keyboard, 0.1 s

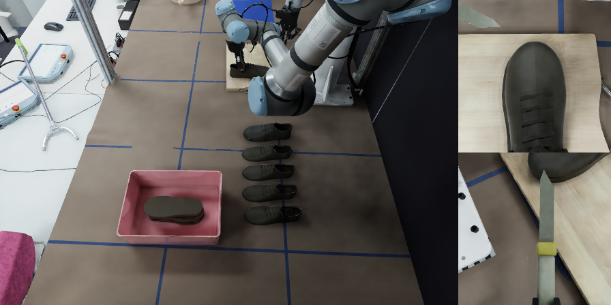R 267 958 1333, -12 97 -23, -87 1 49, 17. L 60 967 1161, 26 96 0, 0 0 -100, 47. Camera 1031, 0 82 57, 100 1 0

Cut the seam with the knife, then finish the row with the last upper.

R> r4 w5 x17 L> r5 x40
